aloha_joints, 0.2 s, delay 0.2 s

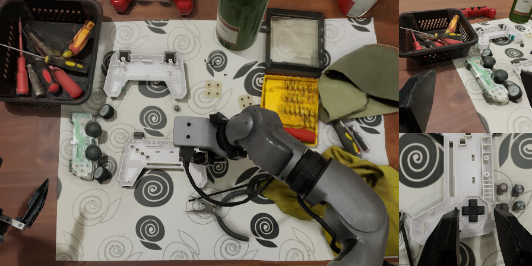R joints -77 -34 66 12 39 41 49, 291 22 29, -7 56 -83, 100 1 -8, 31. L joints 2 26 63 -35 -10 54 -75, 225 286 122, 89 -34 -29, -35 -94 4, 80. Camera 163 5 812, 20 1 -98, 4 -100 0
[0.042, 0.462, 1.095, -0.618, -0.168, 0.943, -1.301, 1.00, -1.350, -0.599, 1.147, 0.209, 0.689, 0.721, 0.847, 0.39]

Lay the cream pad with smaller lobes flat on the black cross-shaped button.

[0.042, 0.462, 1.095, -0.618, -0.168, 0.943, -1.301, 1.00, -1.500, -0.643, 1.160, 0.472, 0.675, 0.837, 0.941, 0.44]
